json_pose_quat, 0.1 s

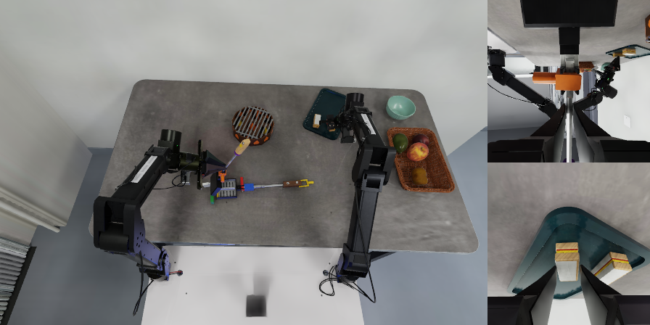R 606 -353 38, 50 3 -86, -7 100 0, 26. L 298 103 196, 7 -93 -36, 100 6 2, 6. Camera -126 47 979, 49 -1 -87, 1 -100 2
{"right": {"position": [0.606, -0.353, 0.038], "rotation": [0.260, -0.032, 0.965, 0.008], "gripper": 0.026}, "left": {"position": [0.298, 0.103, 0.196], "rotation": [0.419, 0.570, 0.596, -0.380], "gripper": 0.006}}

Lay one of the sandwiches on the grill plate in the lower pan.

{"right": {"position": [0.606, -0.347, 0.059], "rotation": [0.260, -0.042, 0.965, 0.011], "gripper": 0.024}, "left": {"rotation": [0.419, 0.570, 0.596, -0.381], "gripper": 0.000}}
